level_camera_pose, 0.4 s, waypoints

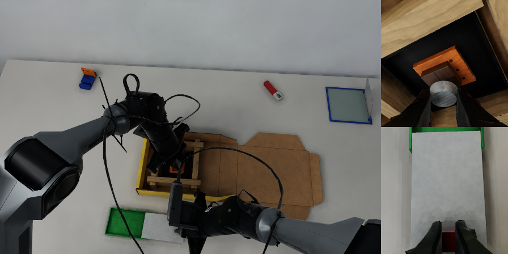R -23 786 134, -51 86 6, 11 0 99, 10. L -34 780 296, 28 94 -21, 57 1 82, 20. Camera 821, 0 89 46, 100 0 0
R494696284449586506511500599010 L492695324528594479557501582020

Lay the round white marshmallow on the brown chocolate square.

R494696284449586506511500599000 L491697324528594480556501583018
